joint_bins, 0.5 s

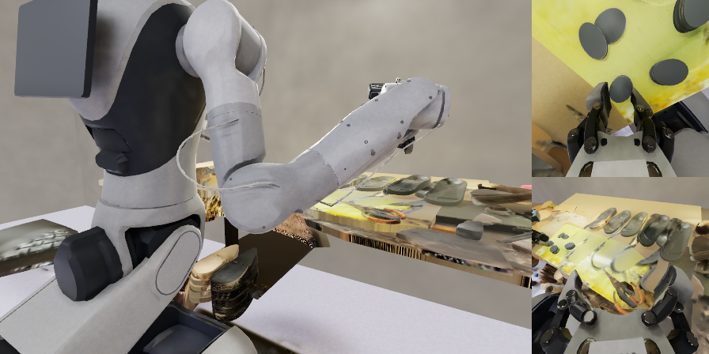R joints -106 -69 149 -117 -13 -47 76, 352 -444 193, 88 37 -30, 37 -93 -5, 126. L joints 18 -58 11 -99 8 28 -43, 437 56 18, 34 -25 -90, -62 -78 -2, 34. Camera -410 -588 235, 83 54 -17, 54 -84 -1

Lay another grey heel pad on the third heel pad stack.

128 128 128 128 128 128 128 255 127 128 128 129 127 127 127 103
